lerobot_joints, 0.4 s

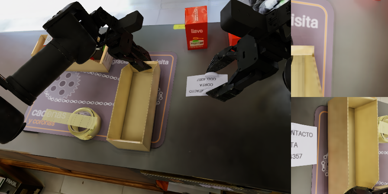R joints -35 -53 21 -110 -9 38 88, 442 -206 193, 0 64 -76, 100 -2 -1, 58. L joints -71 10 -66 -47 2 26 -70, 599 -1 56, 1 -45 -89, -100 3 -3, 12. Camera 151 -203 696, 43 27 -86, 12 -96 -24
{"right_j1.pos": -35.2, "right_j2.pos": -53.3, "right_j3.pos": 21.1, "right_j4.pos": -109.7, "right_j5.pos": -9.2, "right_j6.pos": 38.5, "right_j7.pos": 88.3, "right_grip.pos": 61, "left_j1.pos": -71.0, "left_j2.pos": 9.6, "left_j3.pos": -66.5, "left_j4.pos": -46.6, "left_j5.pos": 1.7, "left_j6.pos": 25.5, "left_j7.pos": -70.4, "left_grip.pos": 13}

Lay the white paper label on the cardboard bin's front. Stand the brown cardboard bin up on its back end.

{"right_j1.pos": -36.6, "right_j2.pos": -55.2, "right_j3.pos": 23.2, "right_j4.pos": -109.8, "right_j5.pos": -12.0, "right_j6.pos": 38.3, "right_j7.pos": 86.2, "right_grip.pos": 50, "left_j1.pos": -68.6, "left_j2.pos": 24.2, "left_j3.pos": -63.8, "left_j4.pos": -86.4, "left_j5.pos": 0.6, "left_j6.pos": 44.8, "left_j7.pos": -66.3, "left_grip.pos": 0}
